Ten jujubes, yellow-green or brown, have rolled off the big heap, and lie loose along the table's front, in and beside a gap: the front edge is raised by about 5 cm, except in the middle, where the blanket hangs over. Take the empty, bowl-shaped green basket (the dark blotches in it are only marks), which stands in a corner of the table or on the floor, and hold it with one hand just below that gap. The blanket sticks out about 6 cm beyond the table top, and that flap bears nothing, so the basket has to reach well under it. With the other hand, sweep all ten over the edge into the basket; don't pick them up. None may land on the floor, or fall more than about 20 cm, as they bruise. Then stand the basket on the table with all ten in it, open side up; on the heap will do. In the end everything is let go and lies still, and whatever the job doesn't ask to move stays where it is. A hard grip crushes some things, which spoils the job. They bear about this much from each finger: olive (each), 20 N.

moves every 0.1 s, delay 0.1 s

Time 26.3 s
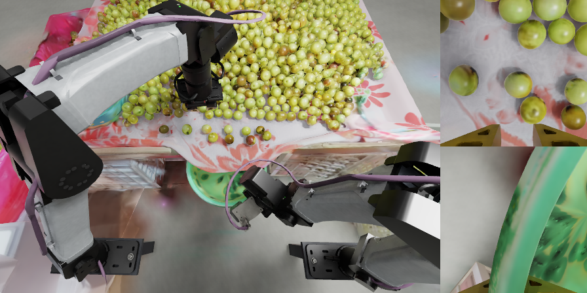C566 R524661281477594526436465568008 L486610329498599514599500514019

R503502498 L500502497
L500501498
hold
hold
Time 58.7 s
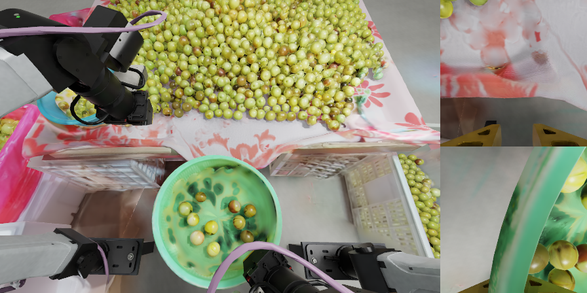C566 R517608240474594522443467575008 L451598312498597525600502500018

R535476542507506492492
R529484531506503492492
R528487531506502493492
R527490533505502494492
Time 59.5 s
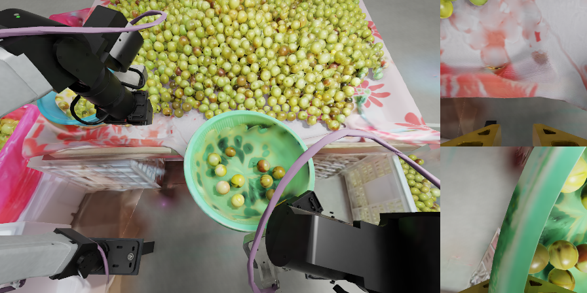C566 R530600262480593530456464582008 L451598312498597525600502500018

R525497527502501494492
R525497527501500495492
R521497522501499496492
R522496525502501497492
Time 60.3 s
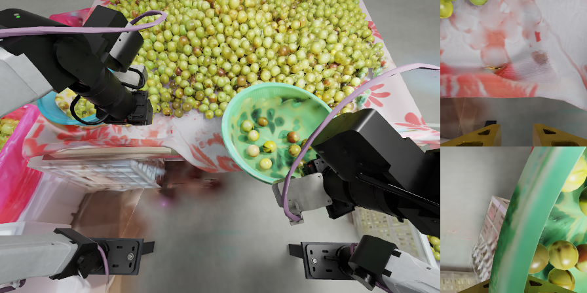C566 R545599279490594534464465587008 L451598312498597525600502500018

R516493525
R519493527503502500492
R519493528503502500492
R516494525
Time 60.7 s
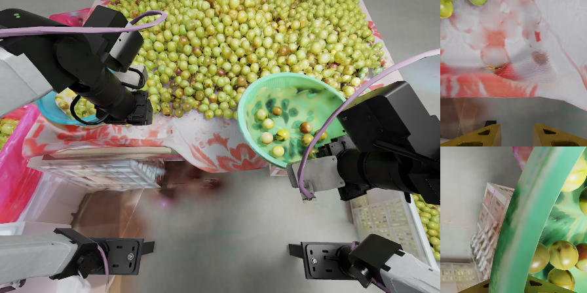C566 R553598287492593535471464589008 L451598312498597525600502500018

R521493528502503500492
R523493529503503500492
R523494528503503501492
R526495528503504501492
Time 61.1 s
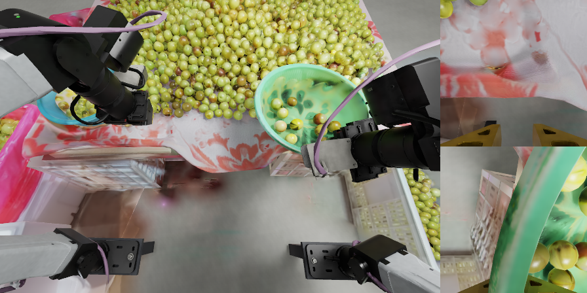C566 R563598295496593536480464591008 L451598312498597525600502500018

R527495528503503501492
R528494529503504501492
R530494530504504501492
R530494530504504502492
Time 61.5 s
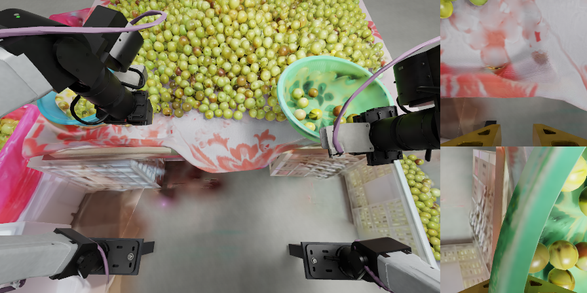C566 R575598302501593537489464592008 L451598312498597525600502500018

R531495530504505502492
R521494524504502502492
R519501524504502501492
R520507525504502502492
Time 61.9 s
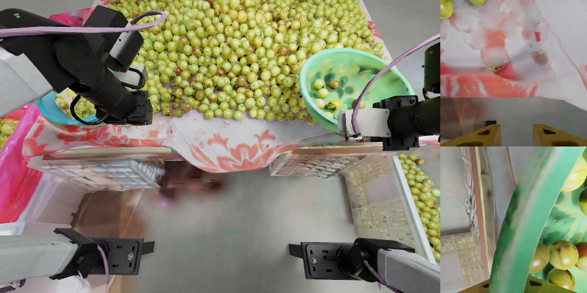C566 R585599308504593538497462593008 L451598312498597525600502500018

R520510524503502502492
R515516519503501501492
R505519513503499501492
R499522509502497502492
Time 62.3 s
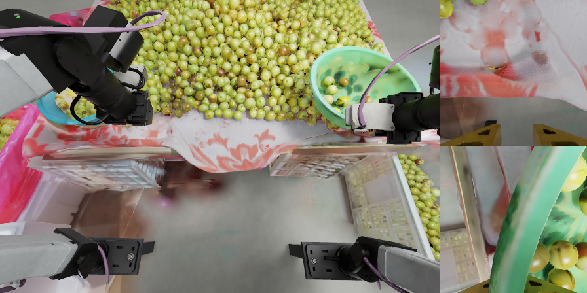C566 R591603312506592539501461592008 L451598312498597525600502500018

R498522506501497502492
R497523502499497502492
R496523499497497502493
R496523496496498502493
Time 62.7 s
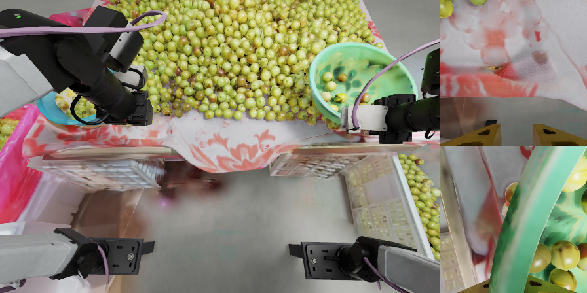C566 R592606316506589544500456590008 L451598312498597525600502500018

R496523494495498502493
R496525492494498502493
R496526490493498502493
R496525489492498502493
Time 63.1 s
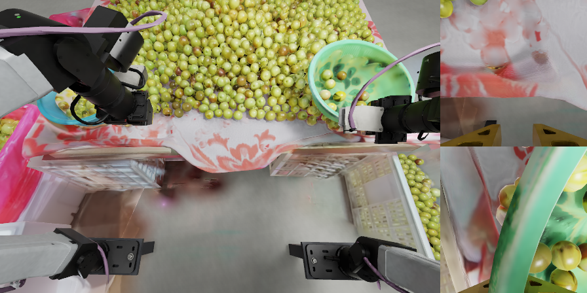C566 R592608318506588547500453588008 L451598312498597525600502500018

R496524487491498502493
R496524486490498502493
R496524486490498502493
R496523485490498502493
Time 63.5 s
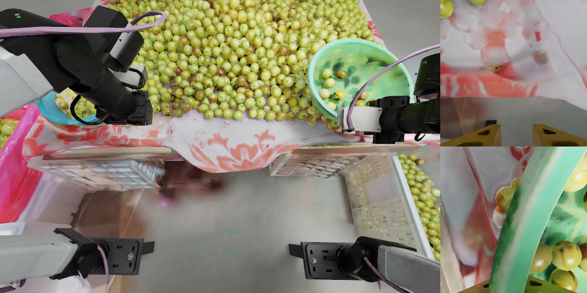C566 R592608318506587548499452588008 L451598312498597525600502500018

R496523484490498502493
R496523484489499502493
R496523484489499502493
R496522484489499502493
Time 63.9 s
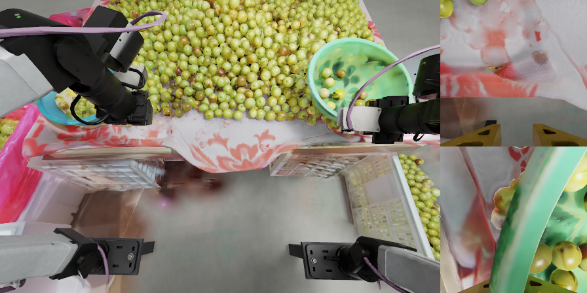C566 R592609319506587549499451587008 L451598312498597525600502500018

R496520483489499502492
R497518483490499501492
R498517483490499501492
R498517483490499501492
